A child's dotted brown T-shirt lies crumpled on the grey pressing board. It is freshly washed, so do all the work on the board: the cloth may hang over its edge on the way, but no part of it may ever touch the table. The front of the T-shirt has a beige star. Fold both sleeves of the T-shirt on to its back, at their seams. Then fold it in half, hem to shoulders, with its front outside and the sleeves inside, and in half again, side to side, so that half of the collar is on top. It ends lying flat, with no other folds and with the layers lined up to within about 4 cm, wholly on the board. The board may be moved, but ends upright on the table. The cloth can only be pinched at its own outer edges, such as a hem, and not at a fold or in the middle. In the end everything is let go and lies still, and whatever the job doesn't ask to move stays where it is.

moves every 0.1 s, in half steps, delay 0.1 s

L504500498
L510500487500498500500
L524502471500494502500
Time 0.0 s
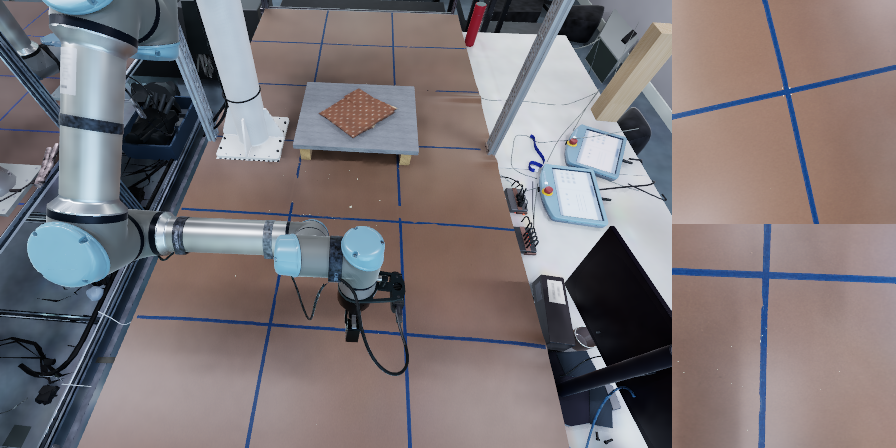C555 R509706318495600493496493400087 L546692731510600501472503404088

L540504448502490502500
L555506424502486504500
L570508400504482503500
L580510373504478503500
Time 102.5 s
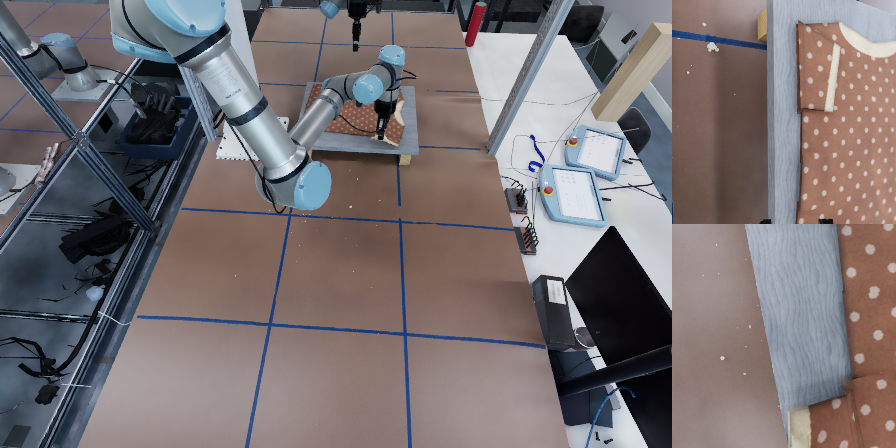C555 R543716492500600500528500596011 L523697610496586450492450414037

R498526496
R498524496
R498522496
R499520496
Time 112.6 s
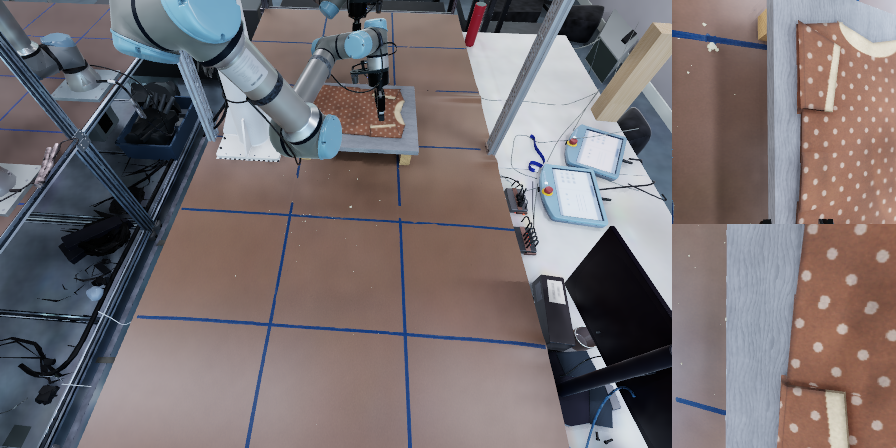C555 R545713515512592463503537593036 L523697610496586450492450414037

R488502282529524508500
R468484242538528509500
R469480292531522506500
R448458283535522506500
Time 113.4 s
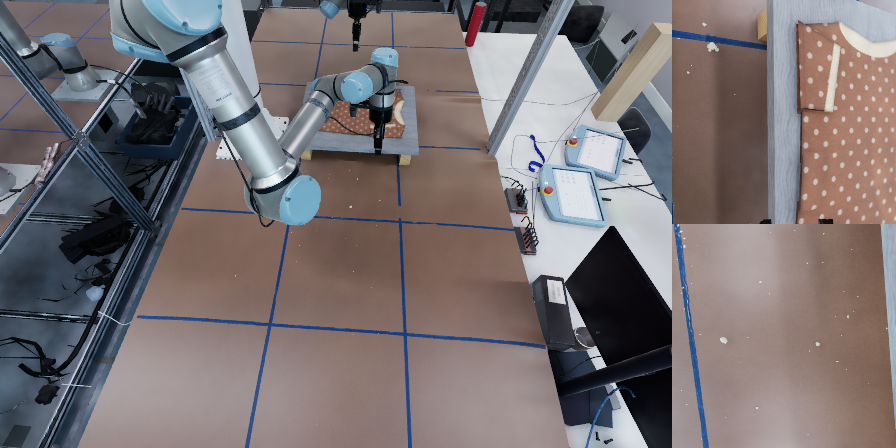C555 R537708465502599486520513597036 L523697610496586450492450414037

R414424378525512503500
R425434405521510503500
R445452437514506502500
R467470462510504501500
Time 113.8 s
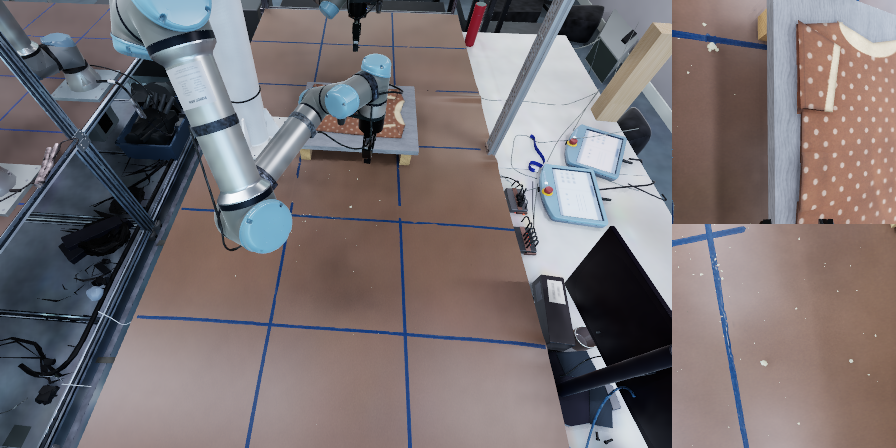C555 R527699449500600497525503597036 L523697610496586450492450414037

R482484482
R493492491
R498496496
R500496498
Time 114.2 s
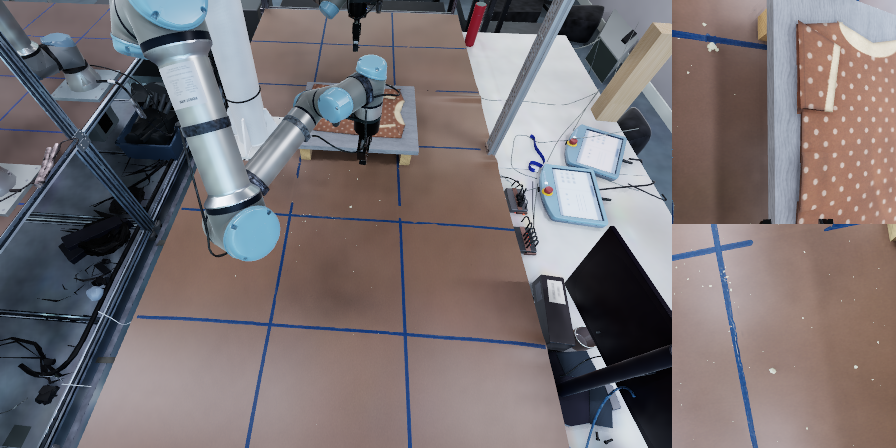C555 R524697445500600500526500597036 L523697610496586450492450414037

R500498500
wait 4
L500502498500498502500
L498506488502494504500
L496514472505486509500
L492524455508476513500
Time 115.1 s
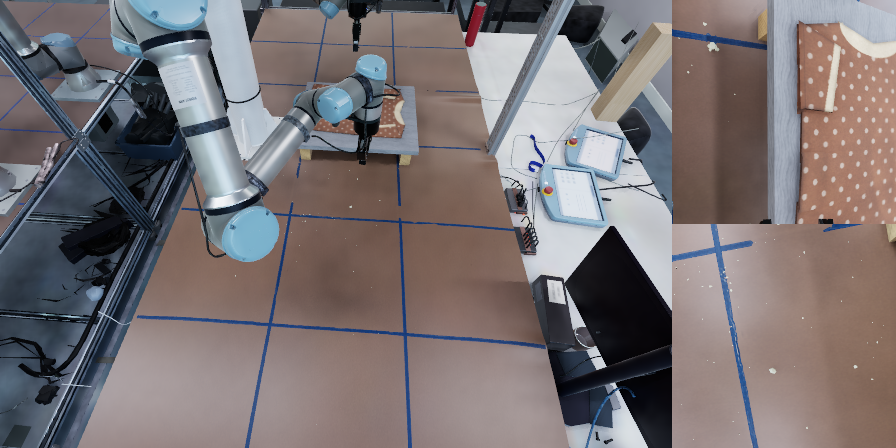C555 R523696445500600500526499597036 L523697610496587450493450414037

L486532435512468519500
L477540416515458522500
L469546401520450528500
L459552388524442529500
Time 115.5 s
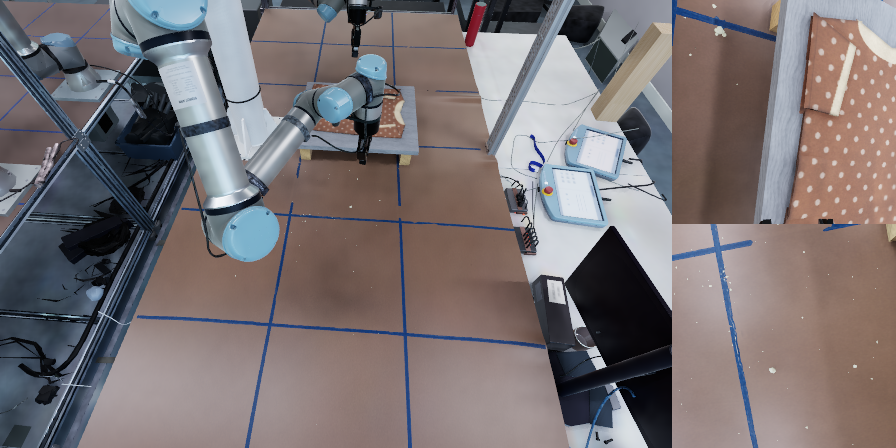C555 R524696445500600500526500597036 L521701603495589454508454411037

L446554380526436531500
L433556374528430531500
L419556371530426530500
L407554373532424528500
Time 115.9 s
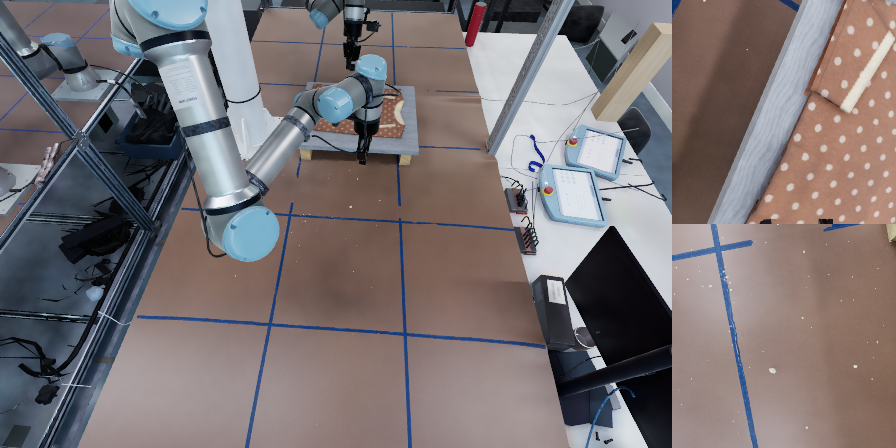C555 R523696445500600500526500597036 L516708589495592462536467413037

L395548376534422526500
L384542382535420522500
L377534389535422518500
L370526400534424514500
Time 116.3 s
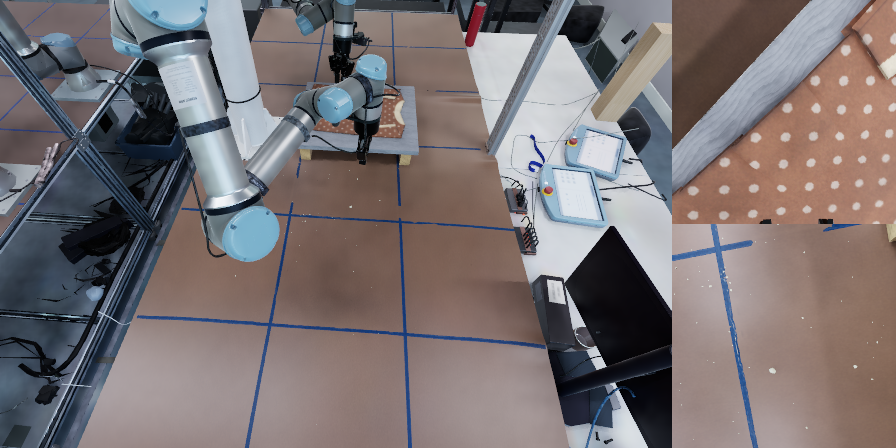C555 R523696445500600500526500597036 L504714573495596474566484427037

L367518410534426510500
L369508420531430506500
L374502432529434502500
L381494441524440501500
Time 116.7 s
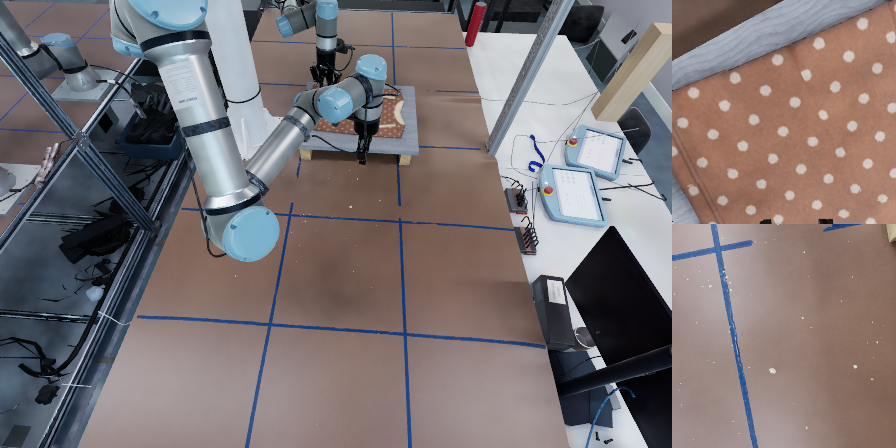C555 R523696445500600500526500597036 L489717562496599486586497450037

L391490452522446499500
L402486460518454498500
L417486468516462496500
L432486477512470496500
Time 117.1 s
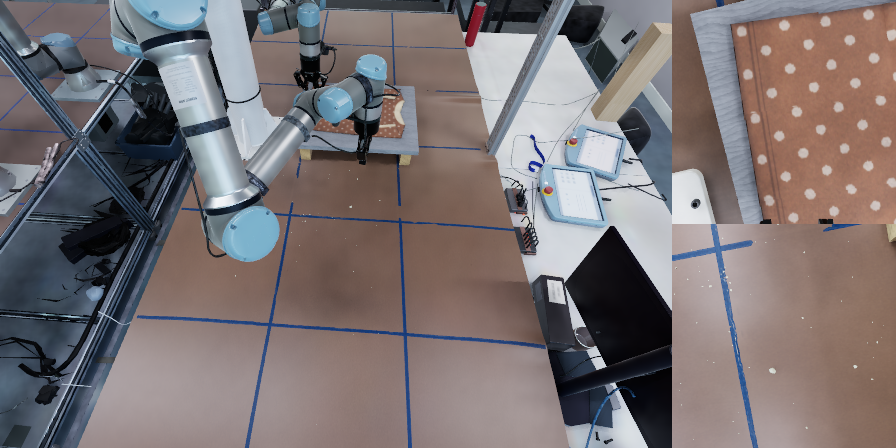C555 R523696445500600500526500597036 L475716556498600496596500471037

L452488484508478497500
L468492490506486497500
L481494494502492498500
L490496497
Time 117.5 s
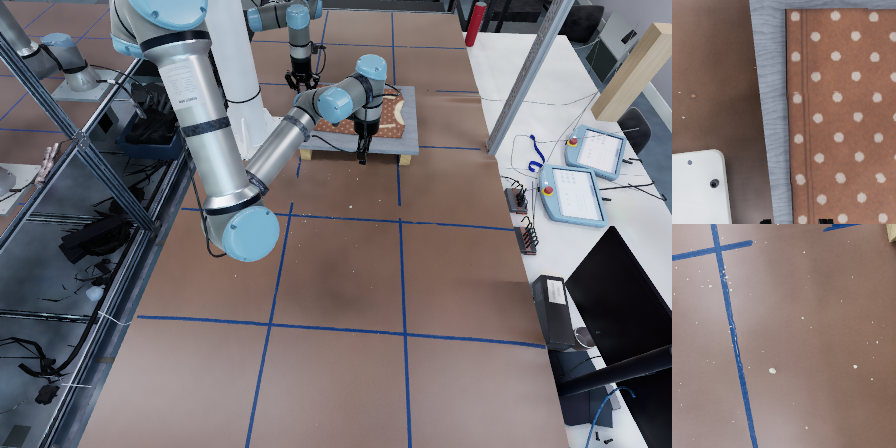C555 R523696445500600500526500597036 L469715554500600500598500481037

L494498499
hold
hold
hold
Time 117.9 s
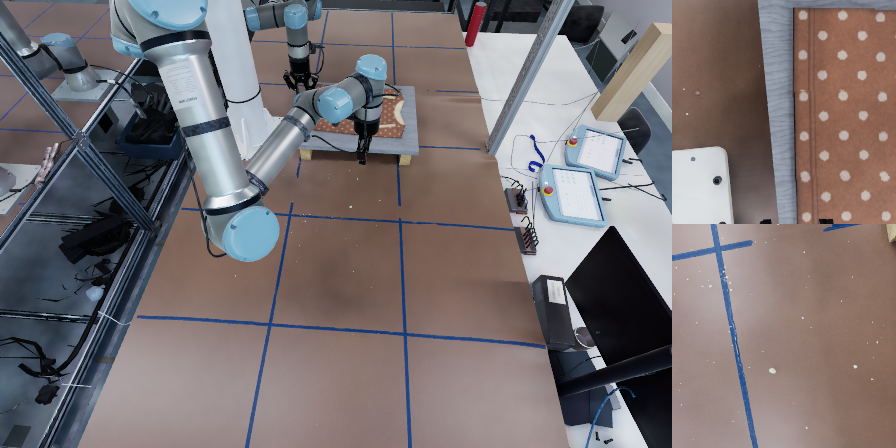C555 R523696445500600500526500597036 L468715553500600500598499483037

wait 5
L506508503
L511516509
L516522512
L518526514502498500500
L518526514
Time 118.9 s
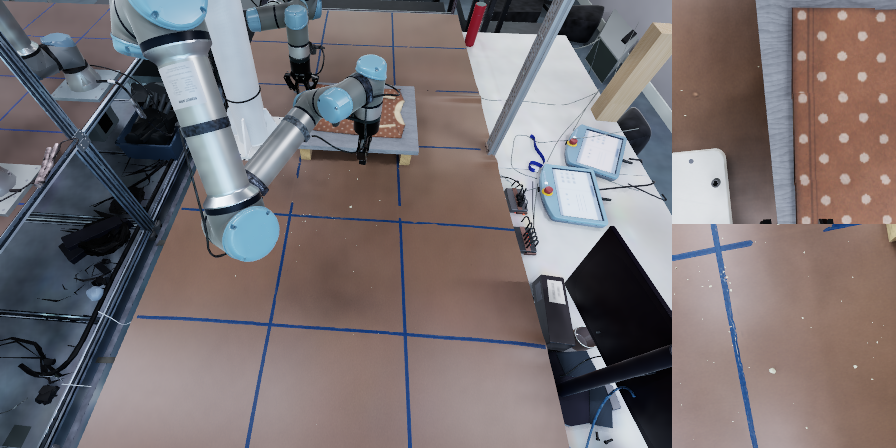C555 R523696445500600500526500597036 L469716554500600499598499482037

L516524514
L514522512
L514520512
L511520511
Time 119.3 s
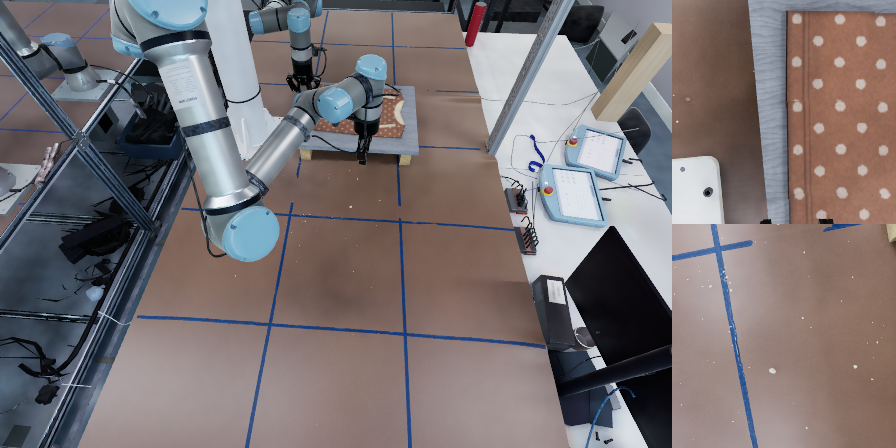C555 R523696445500600500526500597036 L470719556500600500599500483037

L511518509
L511516509
L511514509500498500500
L509512507
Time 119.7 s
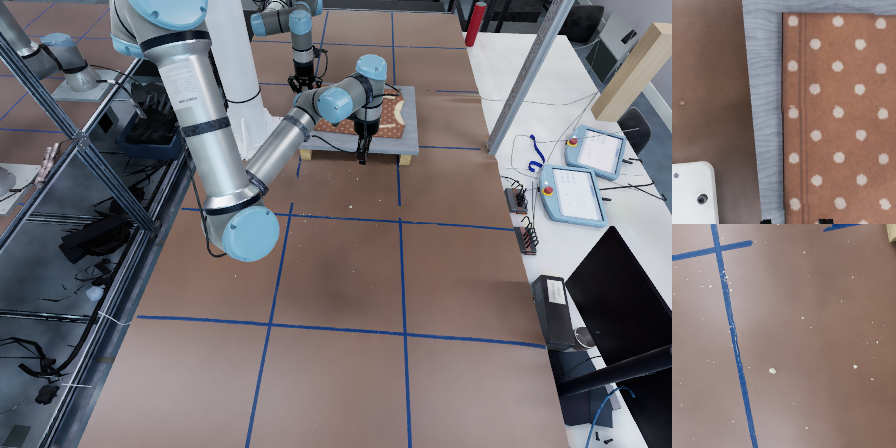C555 R523696445500600500526500597036 L472721557500600500599500483037

L507512505
L504512503
L502512502
L502512502
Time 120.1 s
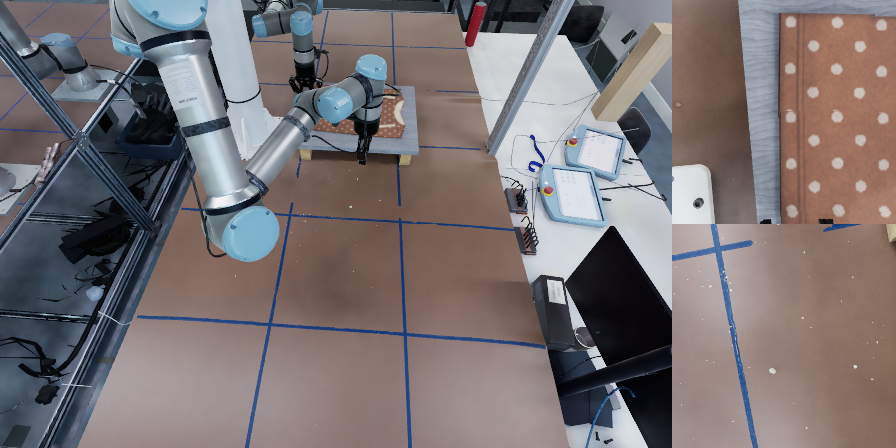C555 R523696445500600500526500597036 L472722557500600500599500483037

L502512502
L502510502
L502510500
L502510500
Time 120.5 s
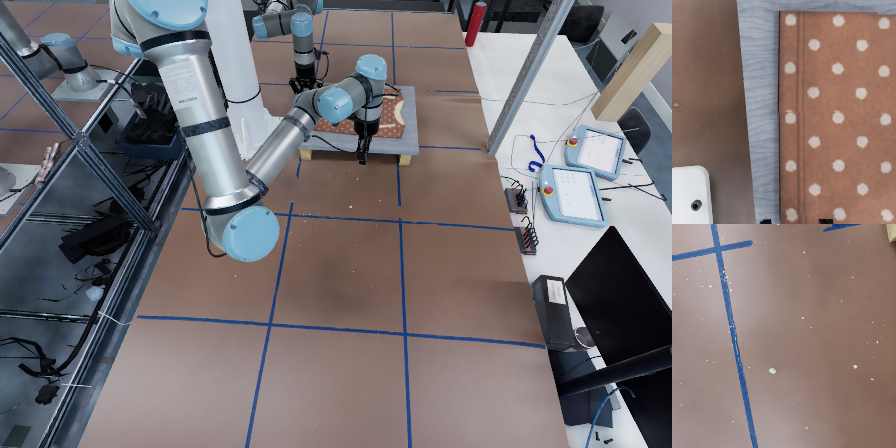C555 R523696445500600500526500597036 L472723557500600500599500484037

L500508500
L500510500
L500510502
L500510502
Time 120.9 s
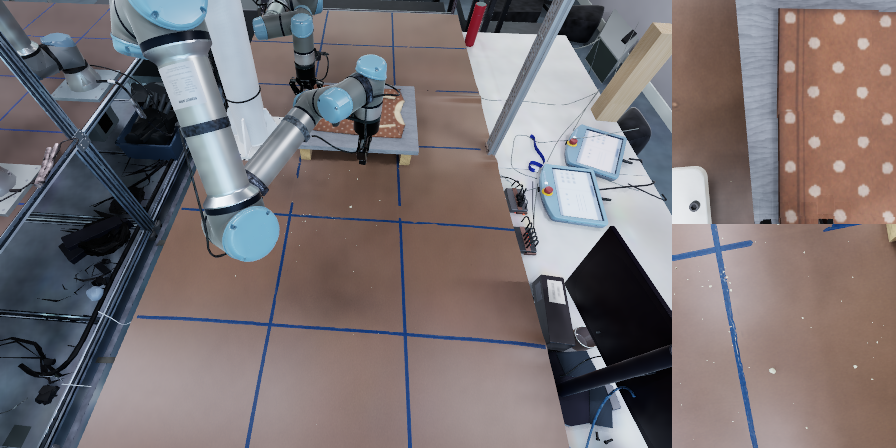C555 R523696445500600500526500597036 L472724557500600500599500484037

L500510500
L500508500
L500508500
L500508500
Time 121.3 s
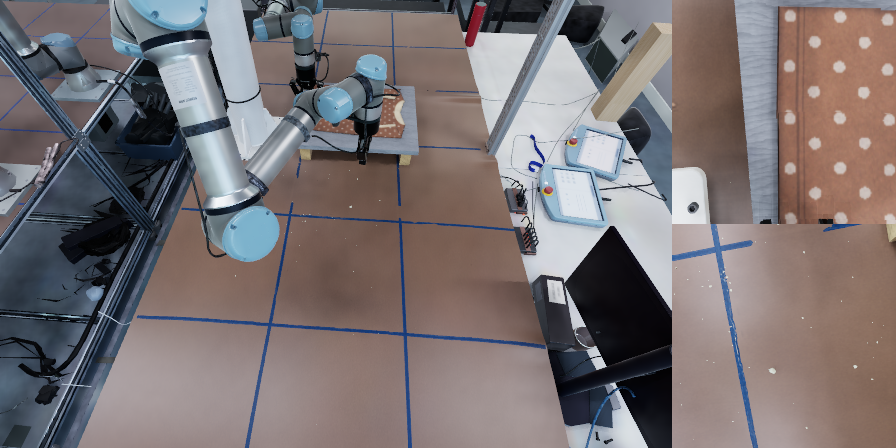C555 R523696445500600500526500597036 L473725557500600500599500484037

L500506500
L500504500500500500463
L500504500500500500463
L500502502500500500463
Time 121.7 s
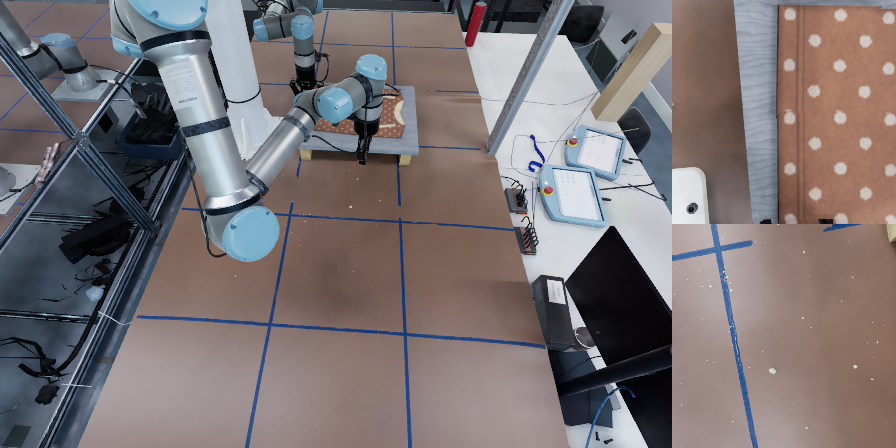C555 R523696445500600500526500597036 L473725557500600500599500484037

L500502502
L498502502502500500477
L500502500502500500488
L500500500502500500488
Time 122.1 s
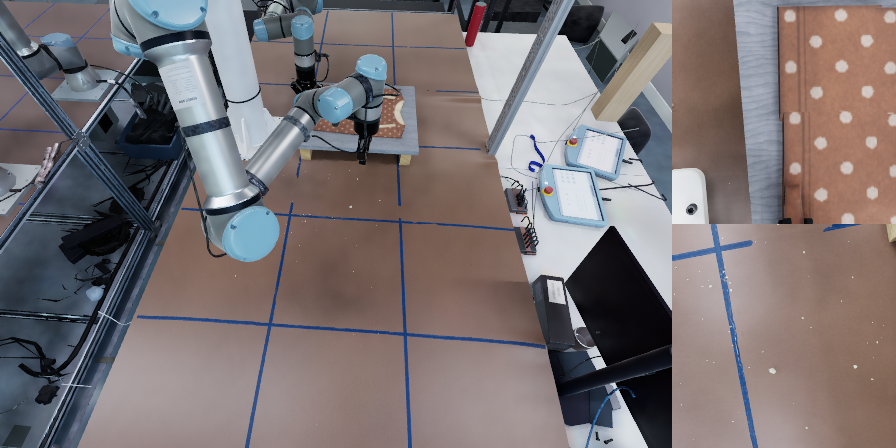C555 R523696445500600500526500597036 L473726557500600500599500484012

L500500498500500500488
hold
hold
hold
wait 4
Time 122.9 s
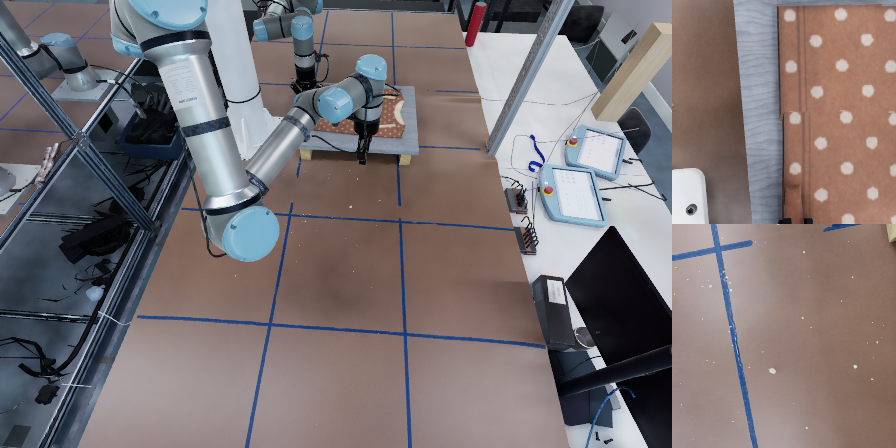C555 R523696445500600500526500597036 L473726557500600500599500484012

hold
L500488502
L502476502
L504464501
L506454499
L508450499
L506448499
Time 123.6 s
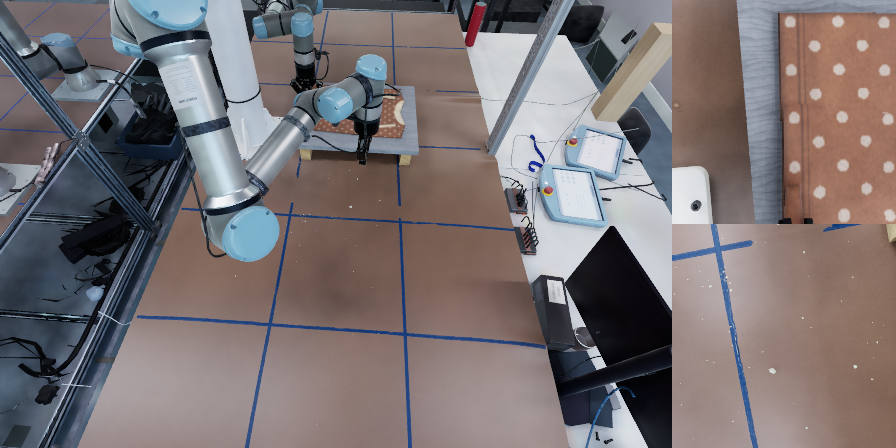C555 R523696445500600500526500597036 L473722557500600500599500484012

L506448499
L506458499
L508460499
L512458498
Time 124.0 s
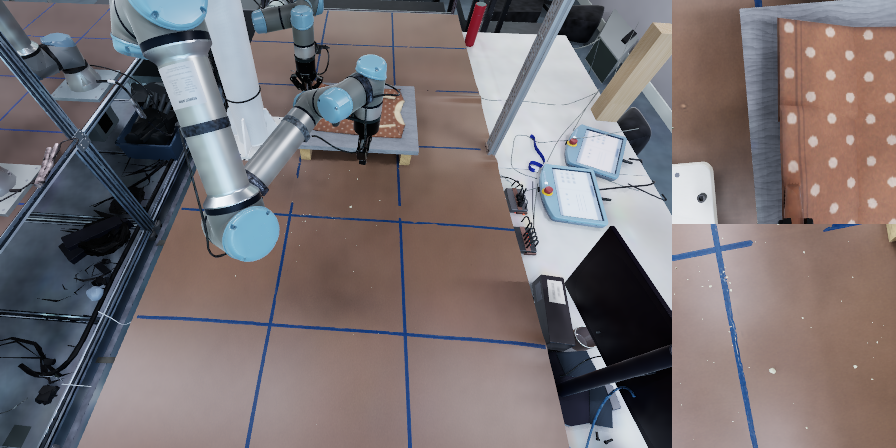C555 R523696445500600500526500597036 L473717557500600500599500484012

L514456498
L516452498
L516452498
L516450498
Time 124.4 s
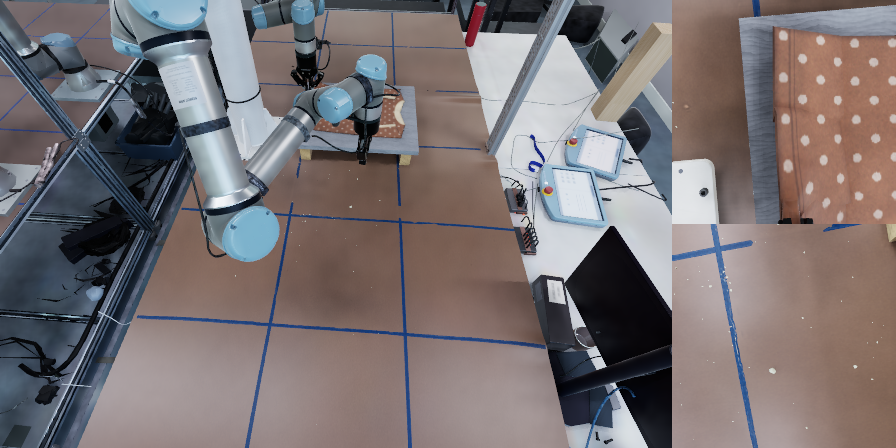C555 R523696445500600500526500597036 L474712557500600500599500484012

L516450498
L512460498
L516460498
L518460498500500502490
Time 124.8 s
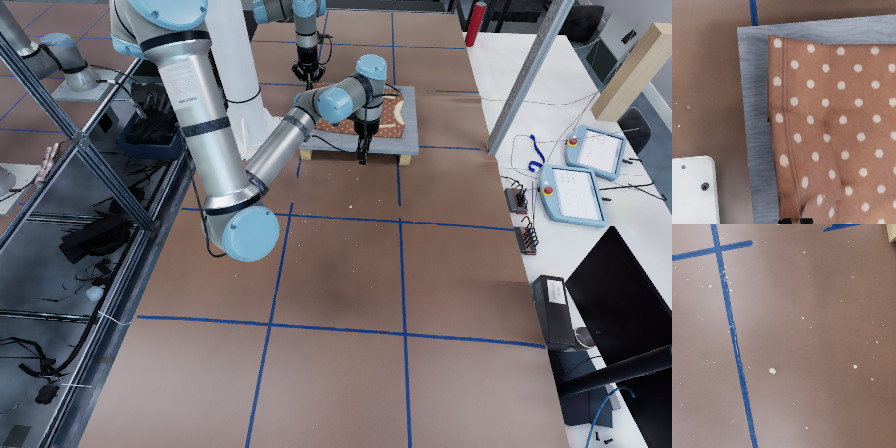C555 R523696445500600500526500597036 L476707557500600500599500484012

L522458497
L524456497501500504490
L524454497
L526454497501500504490
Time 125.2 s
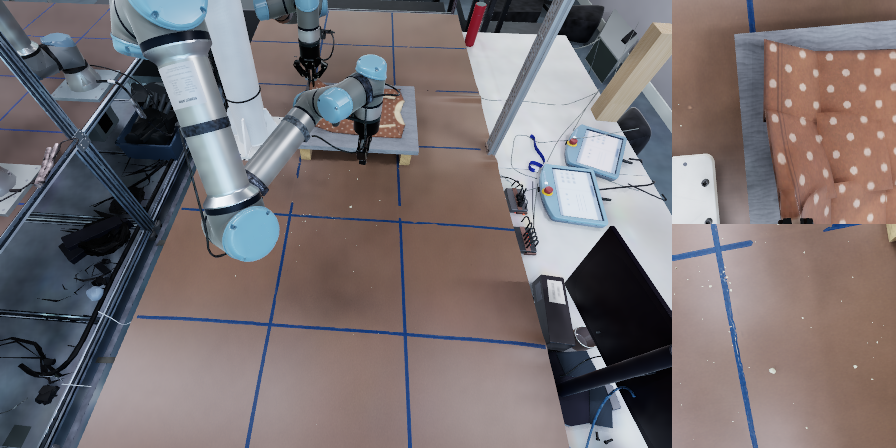C555 R523696445500600500526500597036 L478702556499600500599501484012

L526454497501500504490
L520464497
L522464497501500504490
L524464497
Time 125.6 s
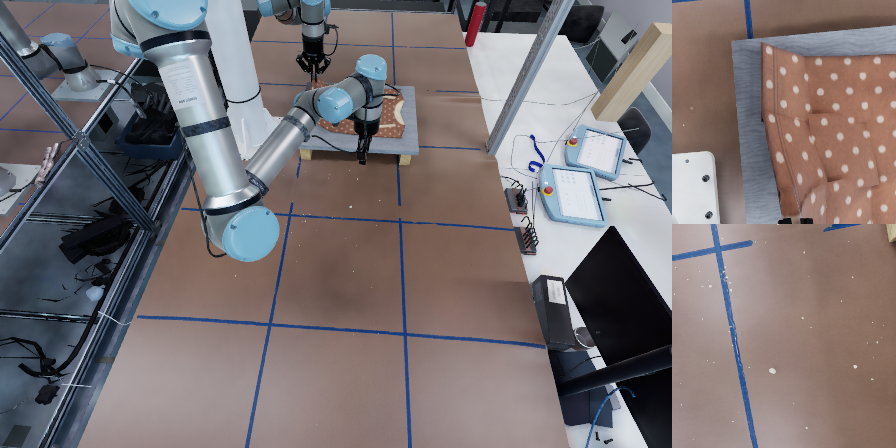C555 R523696445500600500526500597036 L481697556497600501599503484012

L528462496501500504490
L532462496
L534462496501500506490
L534462498
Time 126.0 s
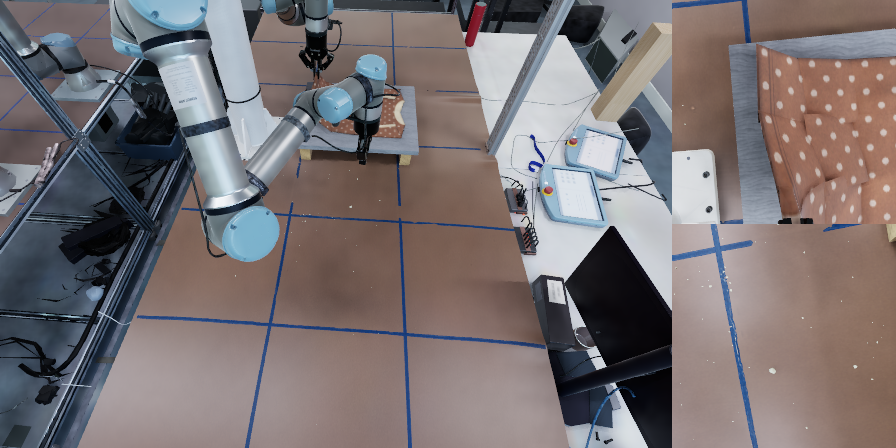C555 R523696445500600500526500597036 L484693556496600501599504484012

L534462498
L526470499
L528472496501498504490
L532472496
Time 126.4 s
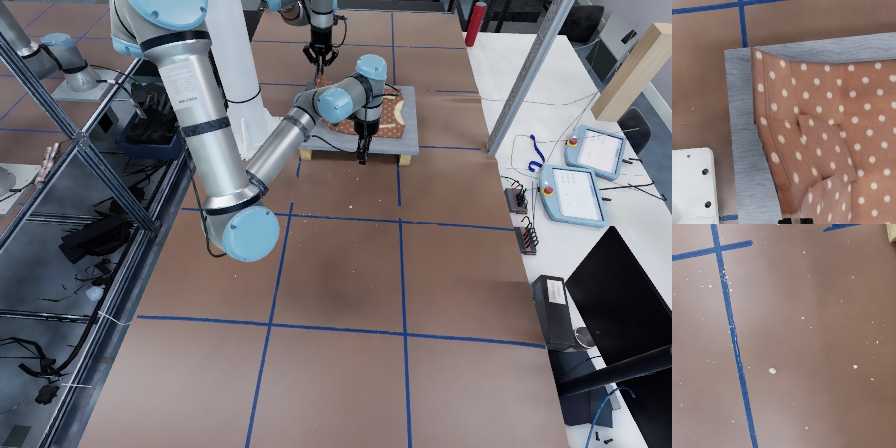C555 R523696445500600500526500597036 L487689555494600501598506484012

L536470495501500506490
L538470495
L540468495
L540468495501500504490
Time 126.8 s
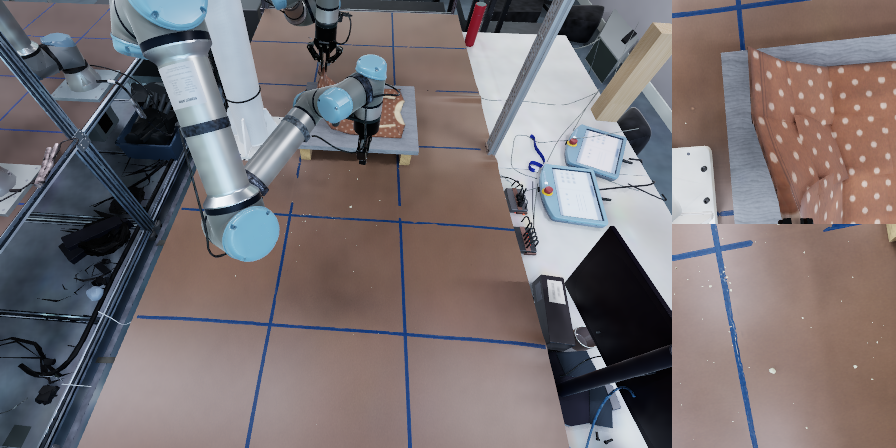C555 R523696445500600500526500597036 L491685555492600501598508484012

L540468495501500504490
L532474498
L534478498501500504490
L536478497501500504490
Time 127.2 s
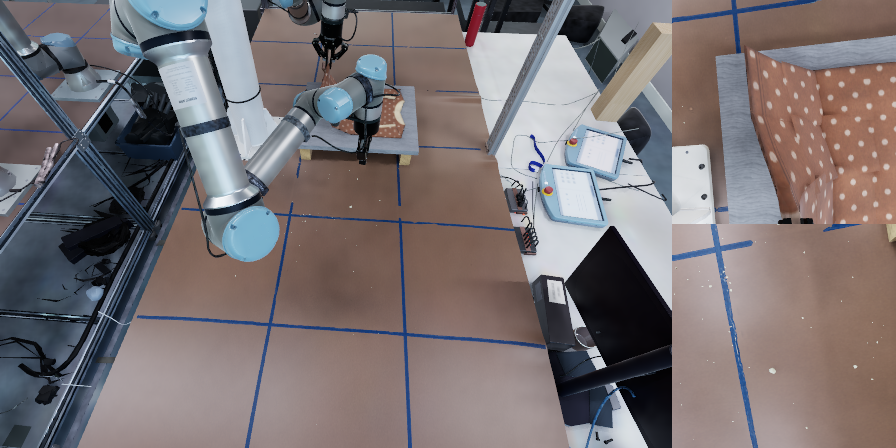C555 R523696445500600500526500597036 L495682554490600501598510484012

L540478495502500504490
L544478494503500506490
L546478494
L546478494
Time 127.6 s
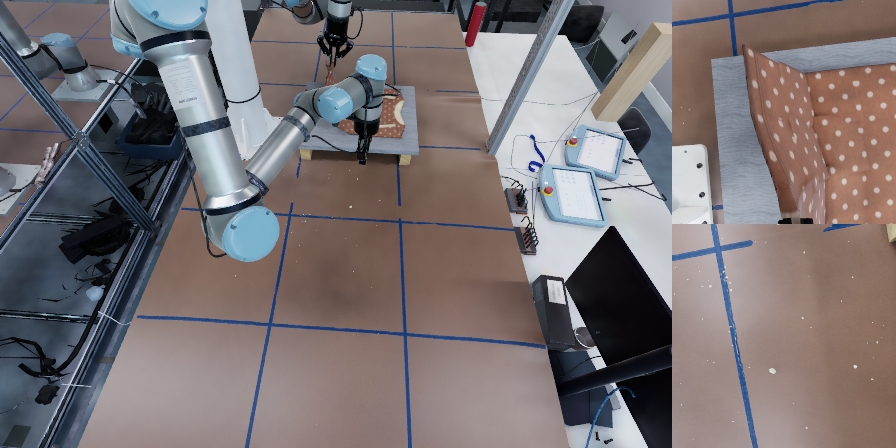C555 R523696445500600500526500597036 L499679553488599502598512484012

L546476494501498504490
L536480495
L538482495501500504490
L540486495
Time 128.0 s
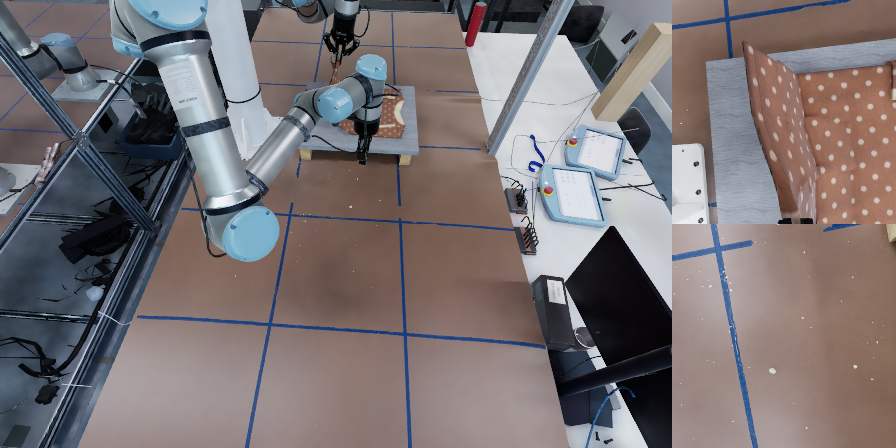C555 R523696445500600500526500597036 L504677553486599502598514484012

L544486494501500504490
L546486496501500504490
L548486496501500506490
L550486496
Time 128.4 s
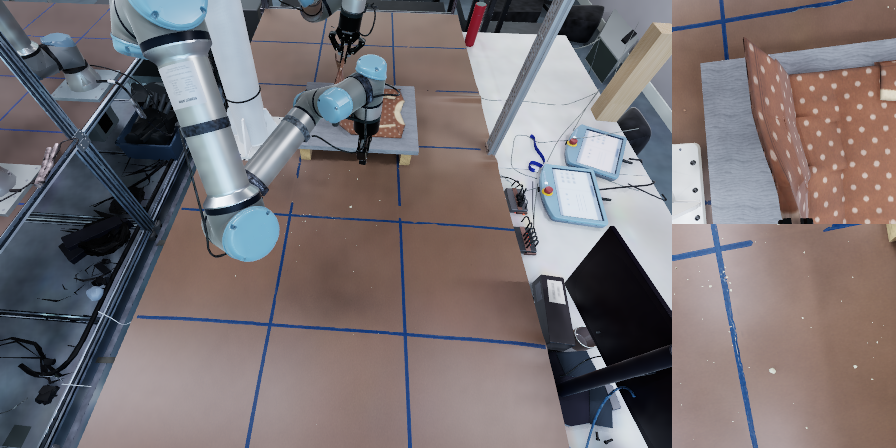C555 R523696445500600500526500597036 L509675552485599502597515484012

L550486494
L540488495
L540490495501500504490
L542492495
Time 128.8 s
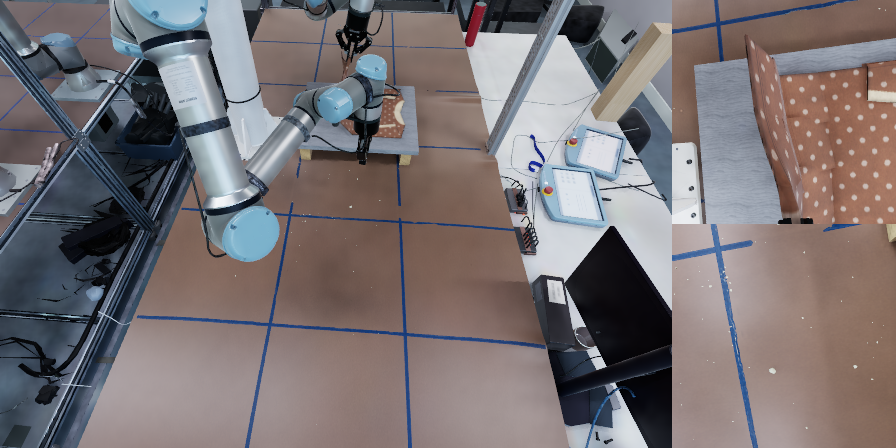C555 R523696445500600500526500597036 L514674551483599502597517484012

L546494494501500506490
L548496494
L550496494
L550496496501498504490
